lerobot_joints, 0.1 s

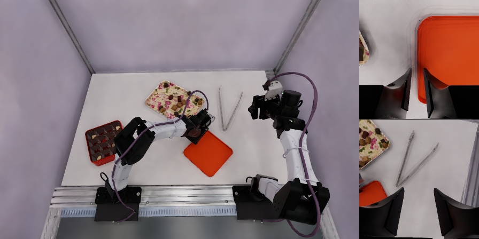R joints -13 63 52 -23 -23 -14, 330 -314 219, 83 23 -51, 26 -97 0, 61. L joints -54 118 80 -27 -5 -8, 271 -46 23, 31 -28 -91, -70 -72 -2, 25. Camera -158 17 966, 50 1 -87, -1 -100 -2
{"right_j1.pos": -12.8, "right_j2.pos": 62.5, "right_j3.pos": 51.7, "right_j4.pos": -23.5, "right_j5.pos": -23.5, "right_j6.pos": -14.4, "right_grip.pos": 63, "left_j1.pos": -53.8, "left_j2.pos": 118.0, "left_j3.pos": 80.0, "left_j4.pos": -27.4, "left_j5.pos": -5.4, "left_j6.pos": -7.9, "left_grip.pos": 27}

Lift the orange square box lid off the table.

{"right_j1.pos": -12.8, "right_j2.pos": 62.5, "right_j3.pos": 51.7, "right_j4.pos": -23.5, "right_j5.pos": -23.5, "right_j6.pos": -14.4, "right_grip.pos": 62, "left_j1.pos": -53.7, "left_j2.pos": 118.1, "left_j3.pos": 79.9, "left_j4.pos": -27.6, "left_j5.pos": -5.3, "left_j6.pos": -8.0, "left_grip.pos": 24}
